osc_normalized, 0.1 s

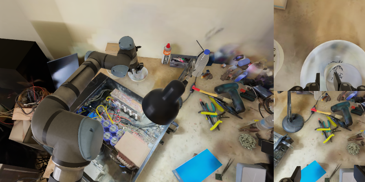R 373 -406 438, 48 1 -88, 2 -100 0, 88. L 871 57 62, 22 -8 -97, 17 -98 12, 26. Camera 227 -43 865, 52 7 -85, 13 -99 0

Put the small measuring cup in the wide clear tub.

[0.000, 0.000, 0.000, 0.000, 0.000, 0.000, -1.00, 0.000, 0.000, 0.000, 0.004, 0.000, 0.000, 0.46]
